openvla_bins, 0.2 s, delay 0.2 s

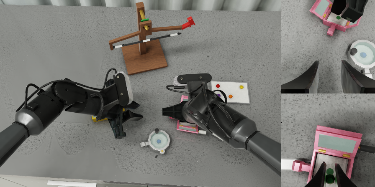R 135 52 723, 4 12 99, 100 0 -4, 10. L -16 47 691, 71 20 68, 20 86 -46, 26. Camera 715, -4 -47 -88

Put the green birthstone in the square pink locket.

128 131 134 127 128 128 0 128 128 128 128 128 128 69
